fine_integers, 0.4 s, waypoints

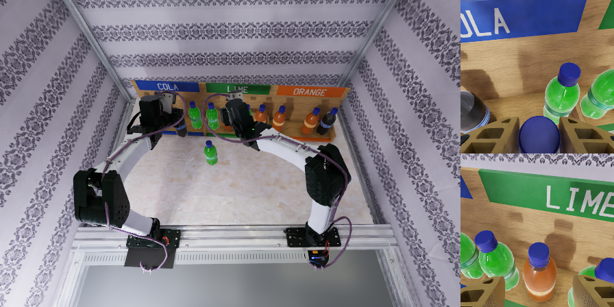R 464 3 218, 89 22 -39, 23 -97 -3, 49. L 466 232 208, 85 -21 -48, -24 -97 2, 28. Camera -104 1 848, 49 1 -87, 0 -100 -1
46406,288,21753,-24928,-2637,-16372,4870,46625,23208,20759,25785,-2984,15180,2791

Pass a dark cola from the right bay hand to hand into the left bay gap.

47845,366,19467,-25703,-2663,-16017,4842,54003,25063,23125,25605,-996,17311,0
